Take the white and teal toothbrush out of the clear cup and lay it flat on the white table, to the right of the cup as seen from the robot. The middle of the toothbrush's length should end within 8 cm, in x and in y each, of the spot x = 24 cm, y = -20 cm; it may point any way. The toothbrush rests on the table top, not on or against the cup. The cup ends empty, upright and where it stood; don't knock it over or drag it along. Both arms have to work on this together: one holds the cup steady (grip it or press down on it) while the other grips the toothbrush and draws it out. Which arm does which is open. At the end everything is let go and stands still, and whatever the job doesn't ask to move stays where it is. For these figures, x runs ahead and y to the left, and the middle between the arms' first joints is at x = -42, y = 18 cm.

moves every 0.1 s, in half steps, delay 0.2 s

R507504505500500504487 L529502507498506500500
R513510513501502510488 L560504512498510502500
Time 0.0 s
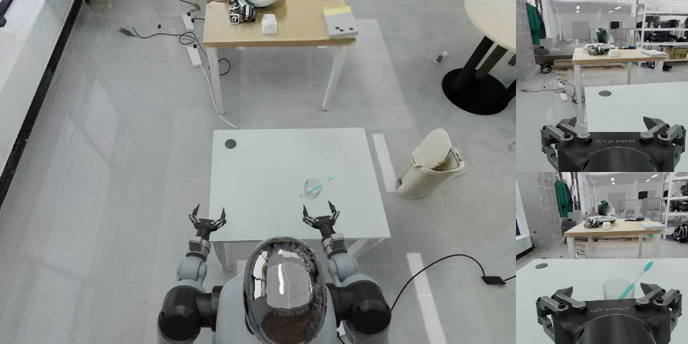C560 R557789388483526595599500517103e587768228 L451792385511528595599500488101e428766223

R515510512501502508491 L556502512500510502500
R516512514499502510485e524502515 L555506510498510500500e477512529
R518512518502502514487e528504519 L564508511496512502500e474516537
R520516520501500512491 L574506514496514502500
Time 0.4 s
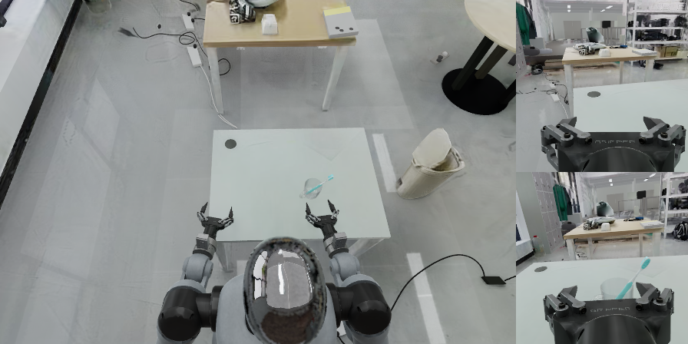C560 R559790390483524595598507516089e587769229 L460792387517529594598501482101e427769227

R511514511499500506500 L543504509498508500500
R513508513501502508487 L543504509498508500500
R514510517501502512487 L560508512498510502500
R520516518502502514491e512506517 L574504514498514500500e491522547
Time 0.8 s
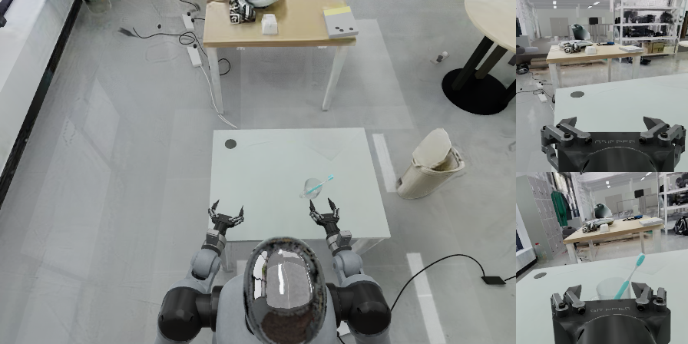C560 R562792393481522596598514516076e591770232 L472793390523531592597501475101e424772234

R513510511501502508500e517500512 L543506507498508500500e484512534
R511512509499502506487 L539506510498508502500
R510508515500502514487 L562510511496512502500
R516510516502502516491 L572506516496516502500
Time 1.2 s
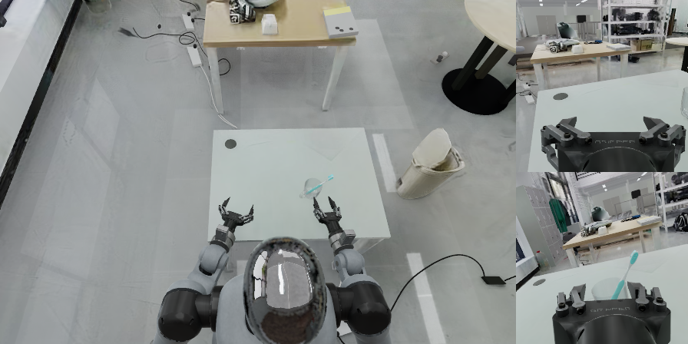C560 R565794396481520596596522515063e592771234 L483794392530532590595502468101e423776241

R518510516502502514486 L572508514496516502500
R516514514500502514488e508506515 L570508516498516502500
R514510517502502514492e508506515 L574510514496516500500e495516563
R512512515502502514500 L570512516496516502500e492514569
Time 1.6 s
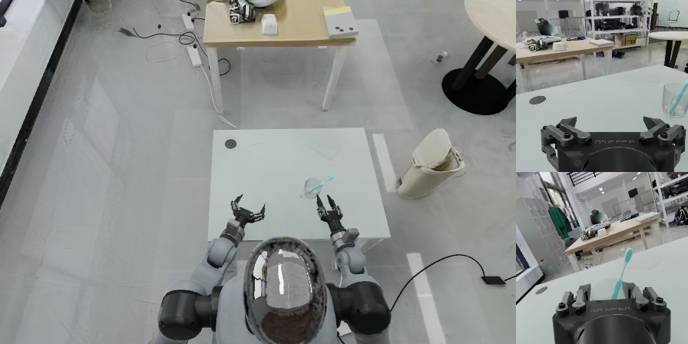C560 R568796399480518596594533514046e591773237 L497795395538535585591503458101e424780251

R511510513502502514500 L570512516496518504500
R511510513502502514500 L570514514494518505500
R511508513500502514500 L572512516496520502500
R511508513500502516500e505504511 L572512516496522502500
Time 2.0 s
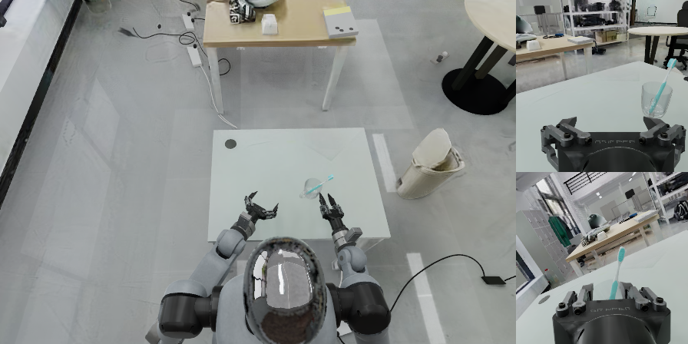C560 R570798402479514597590542513041e591774239 L512797398548538579585503447101e424783264

R509506511502502516500e509504513 L568518517494520505500e495500583
R507510509502502514500 L568516519494522505500e492496589
R505508510500502514500 L566520519494524505500
R505506510500502514500 L558520518494522505500
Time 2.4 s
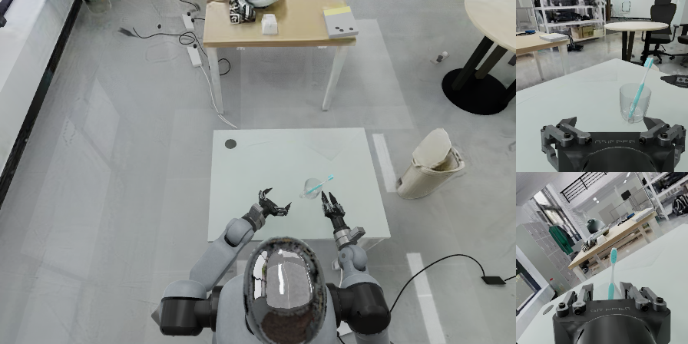C560 R572799404479511597585552512041e591775242 L527799401559541569575502434101e426784279

R505504511501502510500 L552520516494522505500
R506506513501502506500 L544518515494522505500e489478580
R503504512501500506500e516500514 L536516514496518504500e486476574
R503504510e519498512 L525514511498514504500
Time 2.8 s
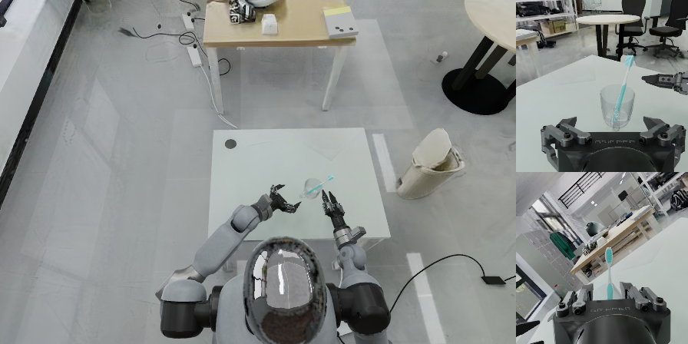C560 R573800406480510597580559511041e590777244 L540802404569545557563501422101e426782295

R500506504 L521516508496514502500
L517512508496512502500
L513510509498510502500
L515508504498510502500e488478540
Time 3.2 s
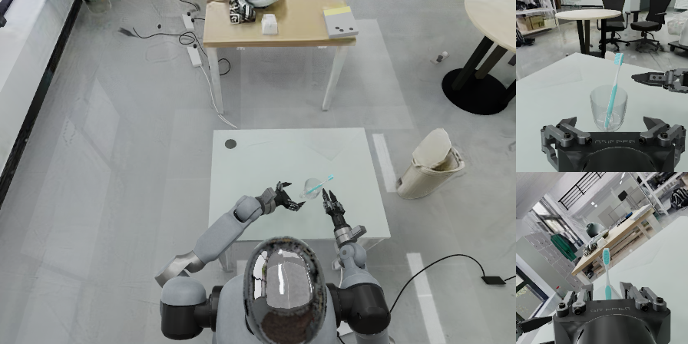C560 R573801407479509597579560511041e592777245 L545804406574548548554501416101e425778307

L513510505496508502500e485474542
L507508509498508502500
Re512496503 L509510507498510502500
Re512496503 L503508506
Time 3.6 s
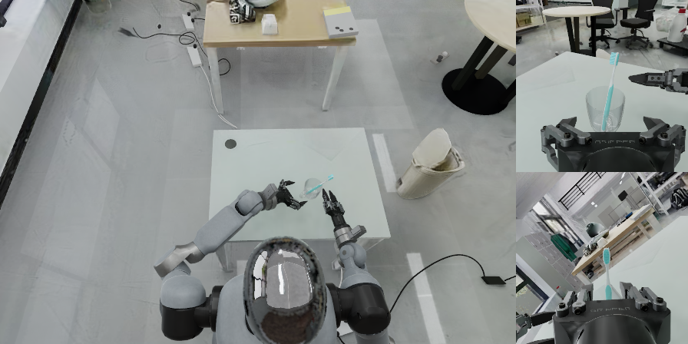C560 R573801407479509597579560511041e592777245 L548805407576549542548500412101e423775314

L500504504
L502502498
hold
hold
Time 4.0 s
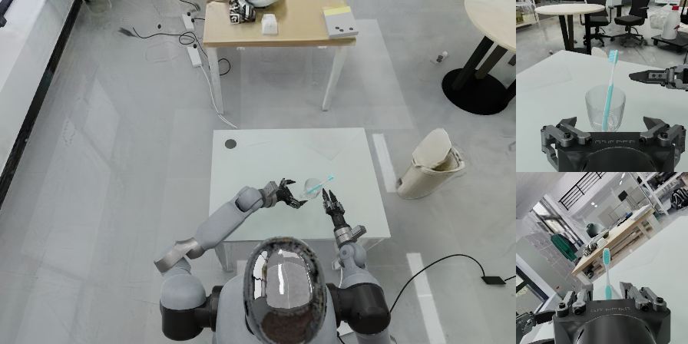C560 R573801407479509597579560511041e593777246 L549806408577550539545500411101e424773317

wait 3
R498502520 L520514514
R496504539 L538530530
R493502549 L546540535
R491504549500500498500 L544544535
R493504531 L526530521e519488530
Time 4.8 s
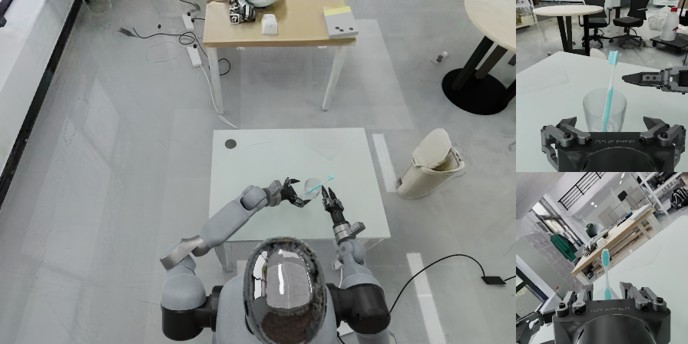C560 R573801412480509597579560511041e593778250 L555809411578549538544500410101e429773320

R494502523 L516522516e509484527
R492504523 L517522522
R492500521502500500491 L520518514500498500492
R495500513500500500491 L511514509500498502492
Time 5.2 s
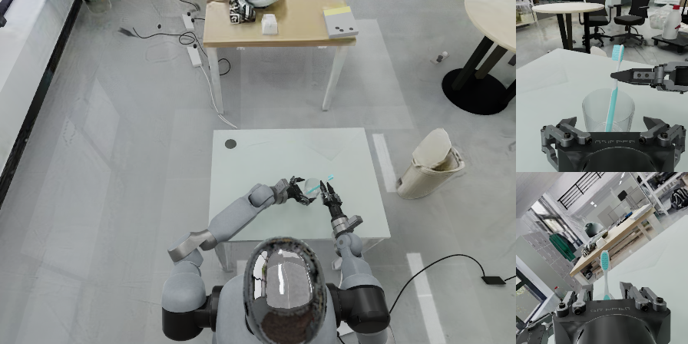C560 R572802419480509598579560511041e593781256 L561814415578550539545500410101e434772325

R497502506500500500462 L501508506500500502468e498490514
R498498502500500500466 L500502504500500500472e491488513
R498498500500500500480 L495500507502498502482
L494504503500498502491
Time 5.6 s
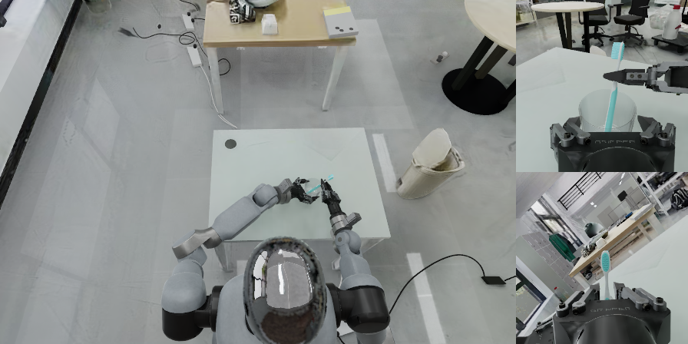C560 R572802421480509598580560511014e592781258 L564816416578550538545499411082e437771327

L494504503500500502491
L494502503500500500491
R509474505496500502496 L494502503
R519450512492502503496 L496502502
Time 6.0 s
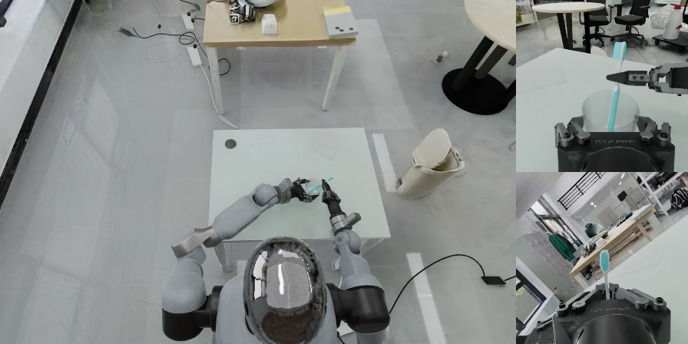C560 R571802421480509598580560511006e592781259 L564816416578550539545500411078e437770328

R528430517488506503496
R526432519485508506496
R522436518489506505496 Le488486515
R520448514490504503496 Le486482518
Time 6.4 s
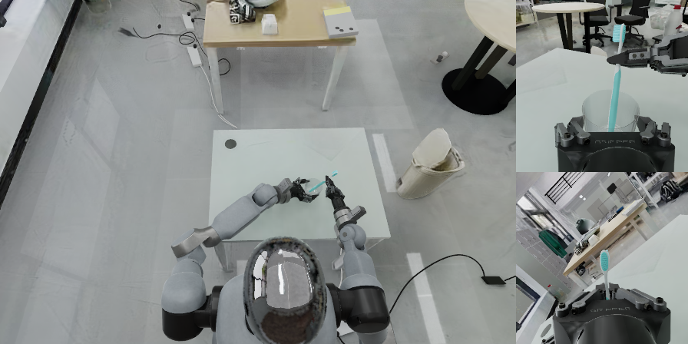C560 R575795423482518597578563502006e594781260 L564816416578550539545500411078e436770328

R517462510490504503496
R513466511492504503496
R511472509494504503496e524494517
R509476507496504502496e534490514
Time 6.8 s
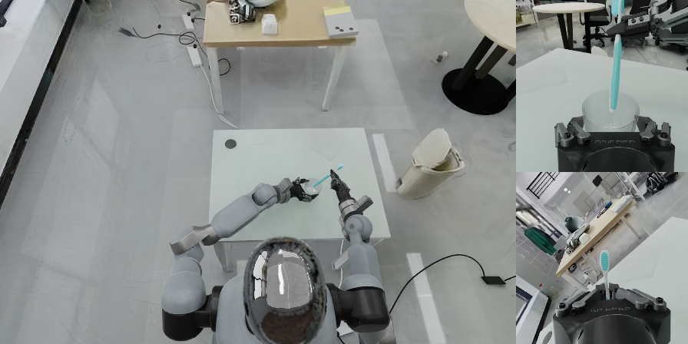C560 R579787425485527595576565494006e595782264 L564816417578550539545500411078e435768330

R509482505494502501496 Le490484517
R507484505 Le488482517
R509480507496502500496
R511484505494504501496e536486516
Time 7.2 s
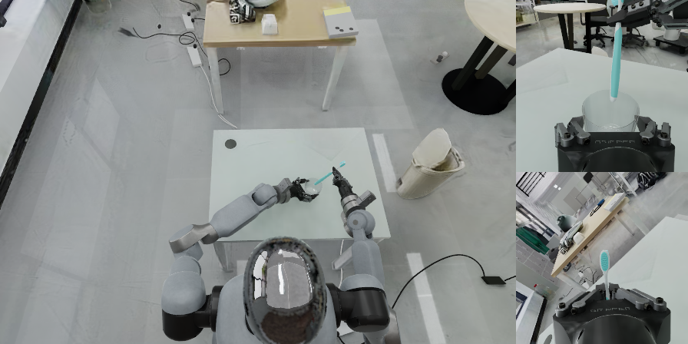C560 R580784426486531594574566489006e598781267 L564816417578549539545500411078e434767331

R505484506e543480509
R500494502
Le493490511
Le495490509
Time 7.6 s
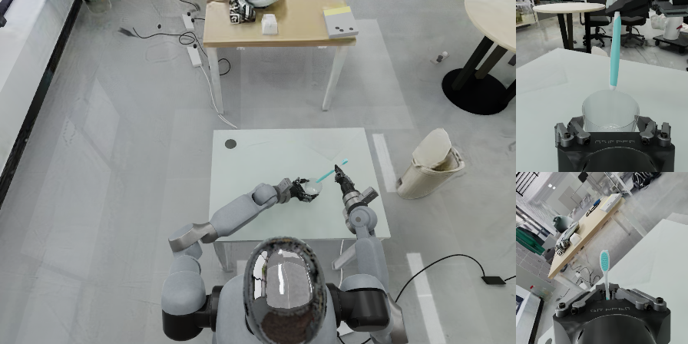C560 R582781427488533594574566486006e603779269 L564816417578550539545500411078e434766332

hold
hold
hold
R511502511488504503496 L500502498500500500525
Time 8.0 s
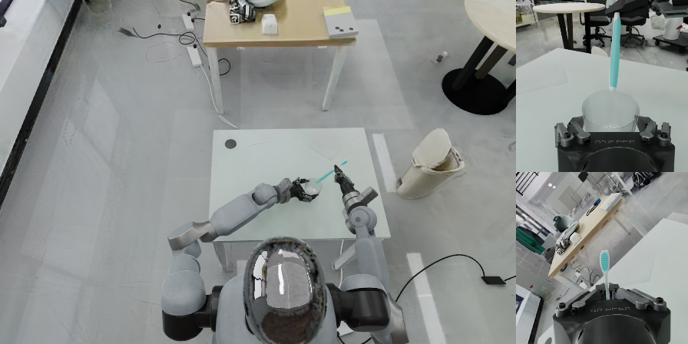C560 R581781427488533594574566486006e603779270 L564816417578550539545500411078e433765333

R523506522477508509496 L500502498500500500525
R530504533473510511496e524490576 L502496500500500500518
R534512536471512509496e537480582 L502492504500500500505
R538524536468512505496 L492478497
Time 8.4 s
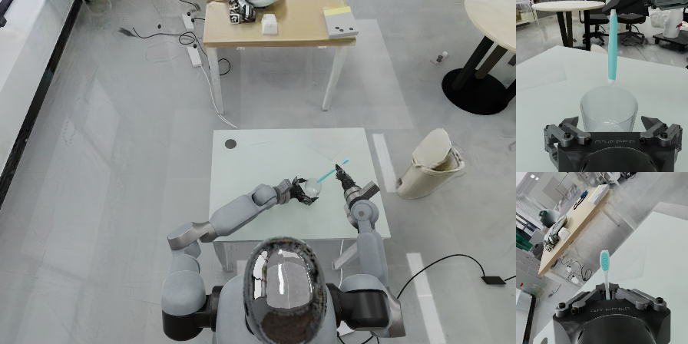C560 R584783429489544589570567475006e603779277 L563818416577550539545500411098e432765333

R532532535469512509496 L481466490e464484504
R528536533471512511496e524472576 L466454484e448478500
R523536530473510509496e536464567 L461446476
R528532521478508502496 L469452477
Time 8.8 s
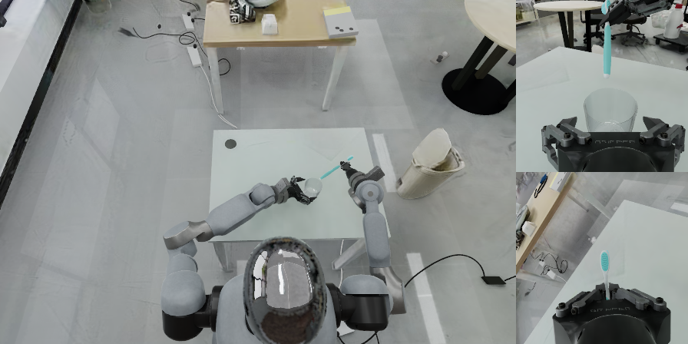C560 R590789436493563577562564454006e607776293 L560813415577551539546499411101e428763333

R521534522481508506496 L471450477
R521544522475510509496e510472557 L463448474
R516538520479508506496e520466550 L468454479
R526544521476508505496 L478458482e460472500
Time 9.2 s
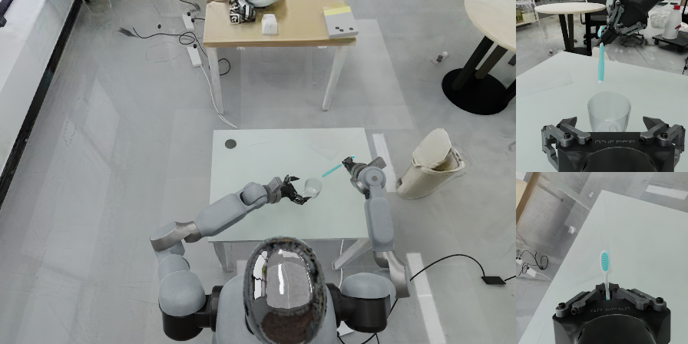C560 R594796440493575566555558440006e610771305 L552804411577551539545500411101e418760331

R525560521469512509496 L478464480e460466504
R523566524465514512496 L485476492
R521566524465512512496e493452581 L499490494
R518564520467512512496e497444579 L504500496
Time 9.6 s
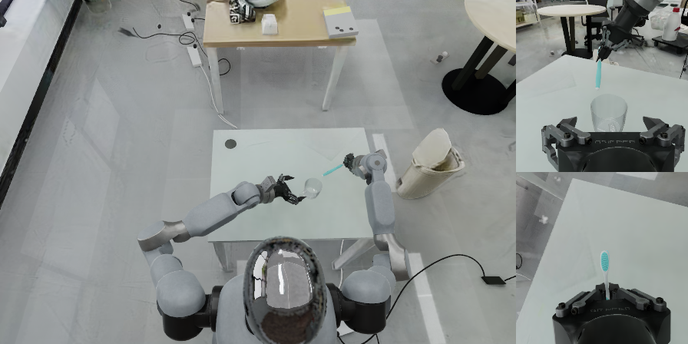C560 R599807444493586550547547425006e610765318 L546797408577550539545500411101e411755330

R528558513471512507496 Le491480513
R515542508479508506496 Le490476515
R505536506486504504496
R502532504492504503496e500476522
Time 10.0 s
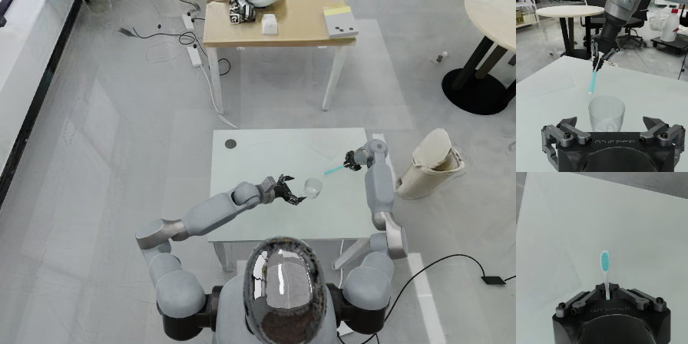C560 R603818447490594532538533414006e607756332 L546797407577550539545499411101e410754331

R502530504494502503496e506476515
R512524501494502499496 Le491476513
R508518501 Le490474515
R498516504498500500496 L496500502
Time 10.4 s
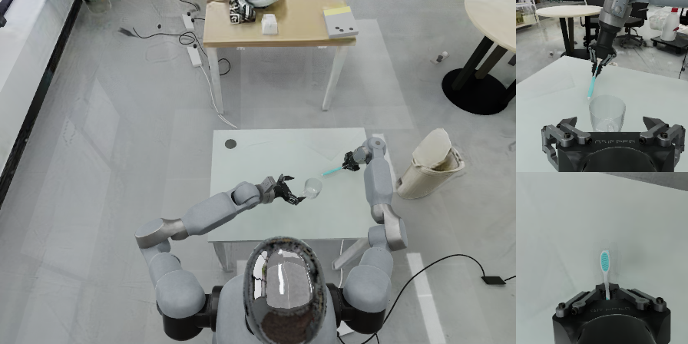C560 R603824448488596526536528411006e606752337 L546797407577550539545499411101e409752332

R498516504496500502496
R500516504e502480514
R502516502498502500496e505480511
R508510499 Le493480513
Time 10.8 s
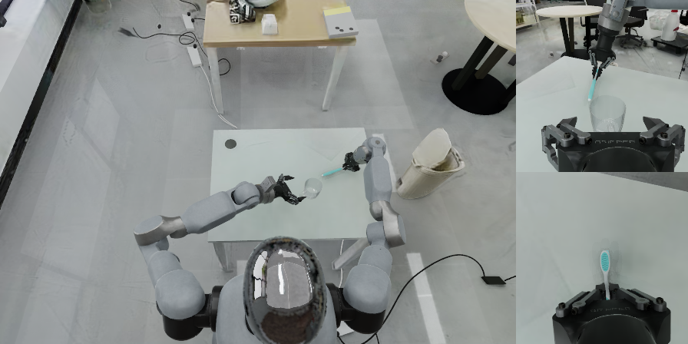C560 R603827449487596524535527410006e605750340 L546797407577550539545500411101e408750334

Le495482511
hold
hold
hold
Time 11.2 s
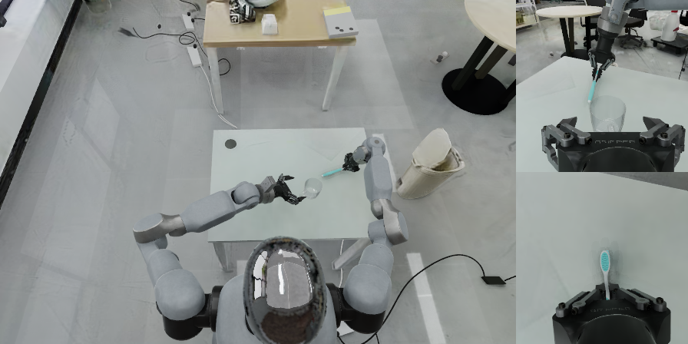C560 R604828449488597523534526410006e606748341 L546796408577550539545500411101e408748335

hold
hold
R500496500500500500525
R500492500500500500525
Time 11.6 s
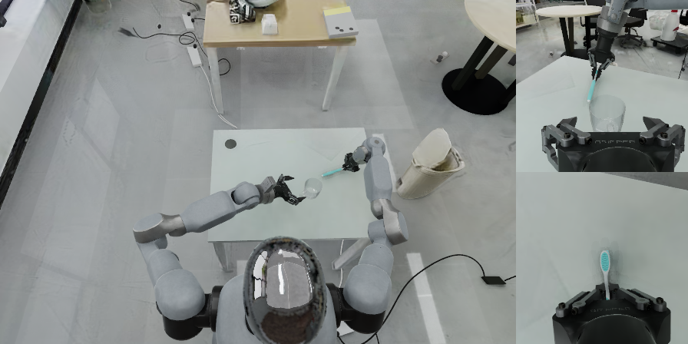C560 R604829449488597523534526410006e606748341 L546797407577550539545500411101e408748335

R503470494498500500540
R509452487498500500526
R511422491502500500515
R511408487e546474483
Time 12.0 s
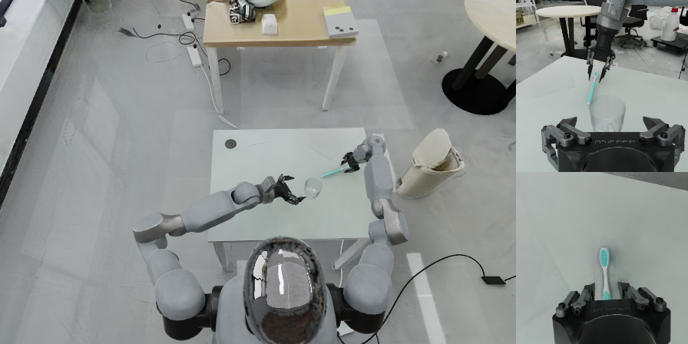C560 R604825448488597522534525409041e607748340 L546797407577550539545500411101e408748335

R507442493e533478488
R512480499
R501504494
R500504496
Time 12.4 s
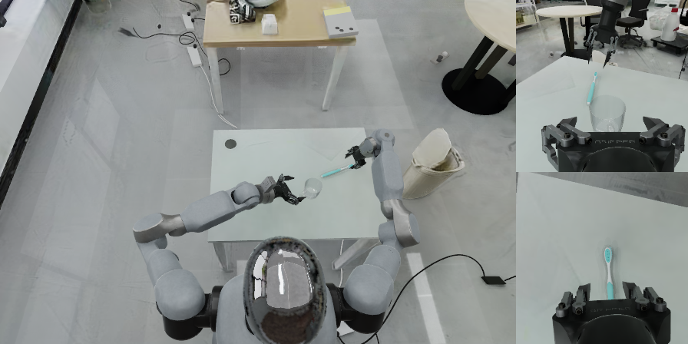C560 R605811447488596524534526410050e613745338 L546797407577550539545500411101e408748335

R502504496
R502502498
hold
hold
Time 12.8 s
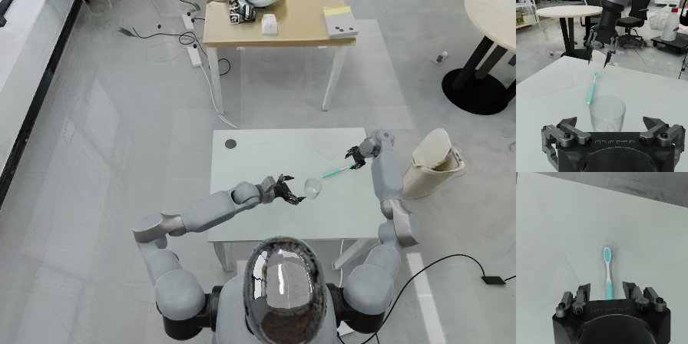C560 R605811447488597523534526410050e613745338 L546797407577550539545500411101e408748335

hold
hold
hold
hold
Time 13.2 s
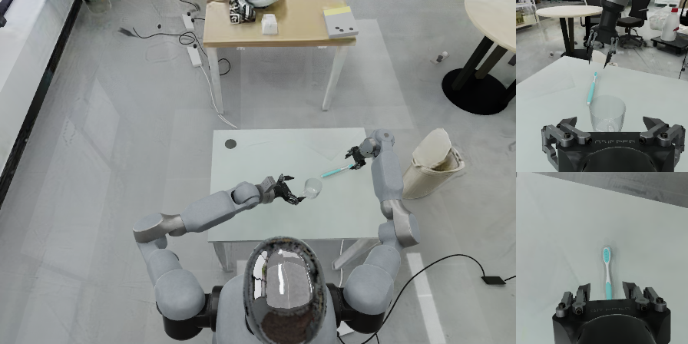C560 R605811446488597523534526410050e613745338 L546797407577550539545500411101e408748335

hold
hold
hold
hold
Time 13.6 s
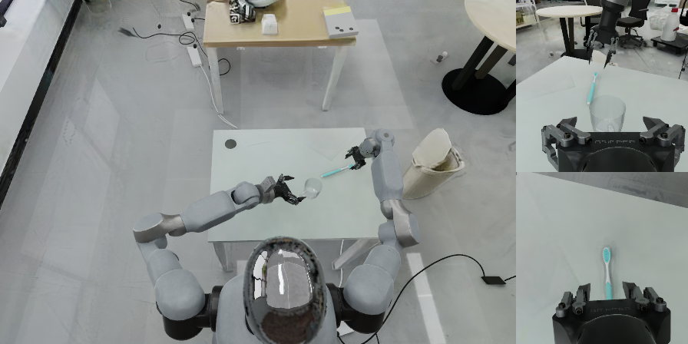C560 R605812446488597523534526410050e613745338 L546797407577550539545500411101e408748335

hold
hold
hold
hold
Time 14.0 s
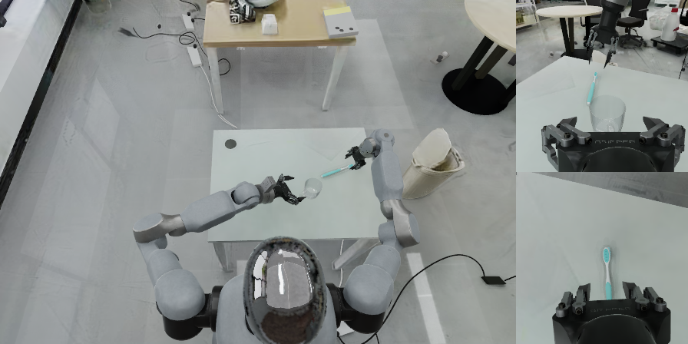C560 R605812446488597523534526410050e613745338 L546797407577550539545500411101e408748335

done
